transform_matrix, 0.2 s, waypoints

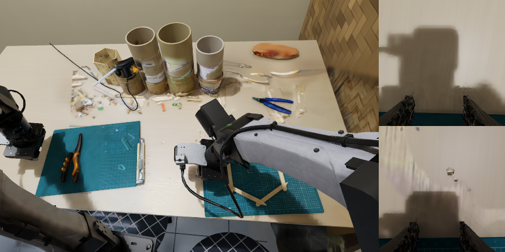R 223 39 14, -6 40 -91, 99 15 0, 37. L 211 544 32, -9 35 -93, 97 23 0, 44. Camera 44 2 572, 49 14 -86, 15 -99 -8
right matrix: -0.132 0.989 -0.062 0.223 0.905 0.146 0.401 0.039 0.405 -0.003 -0.914 0.014; gripper: 0.037
left matrix: -0.215 0.973 -0.088 0.211 0.907 0.232 0.352 0.544 0.363 -0.004 -0.932 0.032; gripper: 0.044

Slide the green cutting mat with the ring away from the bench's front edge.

right matrix: -0.116 0.990 -0.079 0.223 0.916 0.137 0.376 0.001 0.383 -0.029 -0.923 0.003; gripper: 0.038
left gripper: 0.043
